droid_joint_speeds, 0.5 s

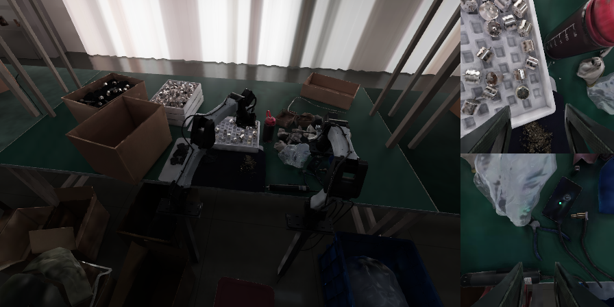R joints -5 73 69 -68 -3 -3, 267 -321 176, 31 1 -95, -2 -100 -2, 32. L joints -30 134 135 -65 7 -24, 467 9 154, 32 -33 -89, -18 -94 28, 54. Camera -490 0 918, 69 9 -72, 13 -99 0

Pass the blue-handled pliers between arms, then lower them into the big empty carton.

[0.10, 0.16, -0.57, 0.57, 0.05, 0.14, 0.68, 0.18, -0.54, -0.51, -0.24, 0.79, 0.06, 0.45]
